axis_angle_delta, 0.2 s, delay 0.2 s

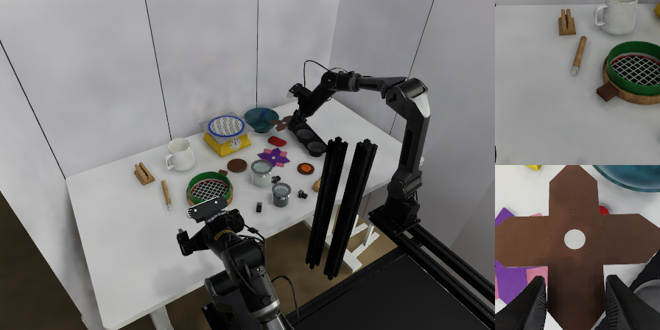R 429 -214 125, 42 31 -85, 52 -85 -6, 34. L 110 308 205, 87 -2 -48, -2 -100 0, 100. Camera -393 497 848, 64 -40 -66, -53 -85 0

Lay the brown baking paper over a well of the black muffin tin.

right position: -0.4 -5.4 -0.6; rotation: 0.27 -0.90 -0.33 3.4; gripper: 3.1
left position: 0.0 0.0 0.0
